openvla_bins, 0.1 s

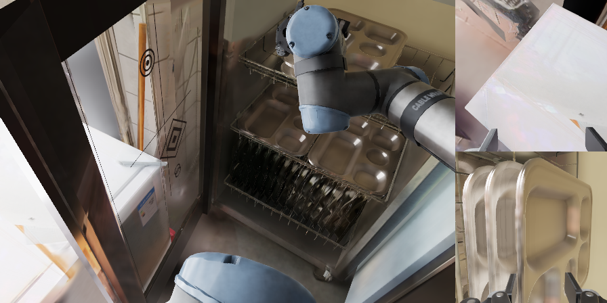R 250 -221 759, 41 -13 90, 37 -88 -30, 52. L -497 35 461, -16 22 96, 98 -6 17, 87. Camera 1019, 8 -66 -75

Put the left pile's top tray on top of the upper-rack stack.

126 130 125 128 128 128 151 128 128 128 128 128 128 254
